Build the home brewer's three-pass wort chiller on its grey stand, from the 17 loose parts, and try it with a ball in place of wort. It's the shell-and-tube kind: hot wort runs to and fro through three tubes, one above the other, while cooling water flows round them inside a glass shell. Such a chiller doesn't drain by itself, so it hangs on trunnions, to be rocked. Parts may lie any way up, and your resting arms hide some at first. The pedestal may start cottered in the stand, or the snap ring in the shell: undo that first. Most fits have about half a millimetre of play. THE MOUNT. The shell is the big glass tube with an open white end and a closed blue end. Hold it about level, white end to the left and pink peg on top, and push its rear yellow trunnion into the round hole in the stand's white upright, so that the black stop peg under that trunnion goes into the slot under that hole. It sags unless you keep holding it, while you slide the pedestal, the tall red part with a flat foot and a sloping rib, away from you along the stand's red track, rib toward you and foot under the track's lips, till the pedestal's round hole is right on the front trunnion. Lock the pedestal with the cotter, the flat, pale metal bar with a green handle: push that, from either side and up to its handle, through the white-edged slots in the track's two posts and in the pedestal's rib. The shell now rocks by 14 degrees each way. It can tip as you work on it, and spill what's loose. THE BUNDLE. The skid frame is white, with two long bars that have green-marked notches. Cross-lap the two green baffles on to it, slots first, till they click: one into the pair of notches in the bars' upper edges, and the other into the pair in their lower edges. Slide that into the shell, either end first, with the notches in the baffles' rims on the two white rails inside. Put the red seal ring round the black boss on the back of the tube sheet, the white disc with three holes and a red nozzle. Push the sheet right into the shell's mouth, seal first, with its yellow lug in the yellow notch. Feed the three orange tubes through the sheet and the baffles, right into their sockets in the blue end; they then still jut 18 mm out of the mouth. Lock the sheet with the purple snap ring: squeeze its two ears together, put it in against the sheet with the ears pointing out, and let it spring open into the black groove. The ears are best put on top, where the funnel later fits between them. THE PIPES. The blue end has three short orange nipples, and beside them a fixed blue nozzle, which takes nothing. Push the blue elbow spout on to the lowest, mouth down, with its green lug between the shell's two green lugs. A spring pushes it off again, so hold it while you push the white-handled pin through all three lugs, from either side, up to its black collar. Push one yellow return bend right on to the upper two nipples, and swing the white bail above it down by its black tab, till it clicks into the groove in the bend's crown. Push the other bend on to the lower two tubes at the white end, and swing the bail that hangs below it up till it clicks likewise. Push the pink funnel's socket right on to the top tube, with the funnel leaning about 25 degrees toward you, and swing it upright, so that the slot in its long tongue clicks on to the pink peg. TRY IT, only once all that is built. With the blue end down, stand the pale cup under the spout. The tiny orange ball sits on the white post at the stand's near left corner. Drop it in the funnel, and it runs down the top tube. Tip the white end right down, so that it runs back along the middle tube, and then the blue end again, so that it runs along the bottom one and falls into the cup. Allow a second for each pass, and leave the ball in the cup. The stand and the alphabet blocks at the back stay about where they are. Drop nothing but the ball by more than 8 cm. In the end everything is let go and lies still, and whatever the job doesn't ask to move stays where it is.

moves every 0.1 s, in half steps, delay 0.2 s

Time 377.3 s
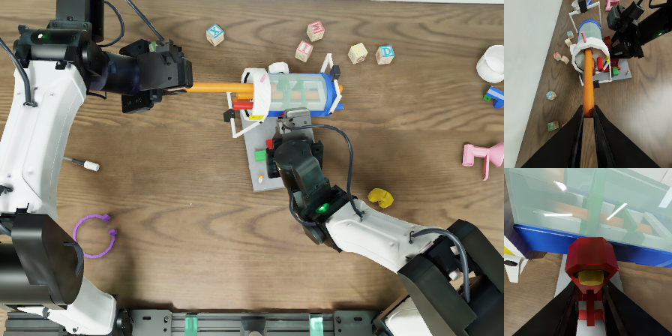C572 R520688334490550586599496514027 L477664336565573521506523403015

L521504501
L515504501
L511504501
L506500501
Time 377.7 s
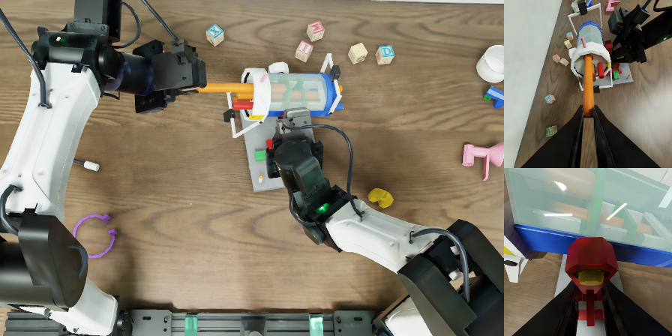C572 R520688334490550586599496514027 L482665336565573521506522403015

hold
hold
hold
hold
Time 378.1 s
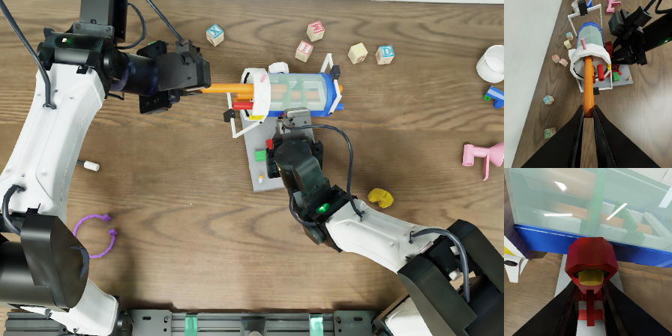C572 R520688334490550586599496514027 L482665336565573520507521402015

L511512505497500501490
L524524509495502502490
L533528509493500501490
L538530509491500500490
L540532508490500498490
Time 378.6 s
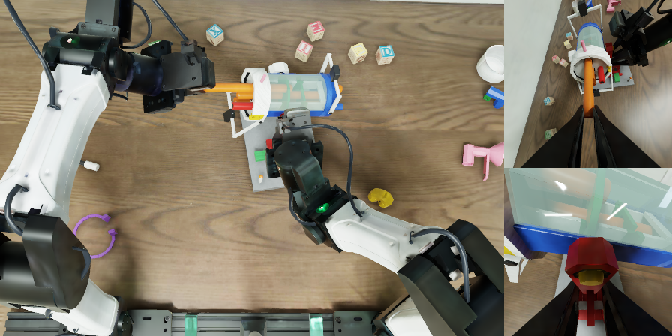C572 R520688334490550586599496514027 L485666337564574521506523403015

L540534508490500498490
L540534508490498498490
L540534508489498499490
L540534508489498499490
